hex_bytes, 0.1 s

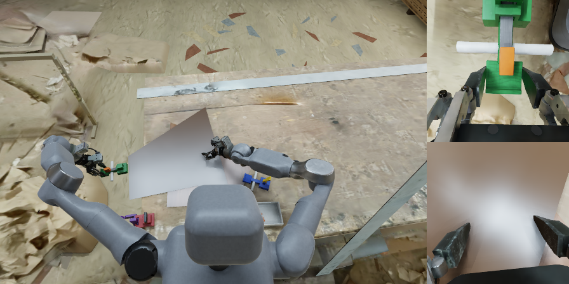R -6 1132 742, -55 66 51, 68 -1 74, 87. L -550 1130 587, 37 93 9, 24 0 -97, 46. Camera 1141, 2 82 57, 100 -2 0

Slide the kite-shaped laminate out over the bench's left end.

800800800800800800052830803810800800800FFF
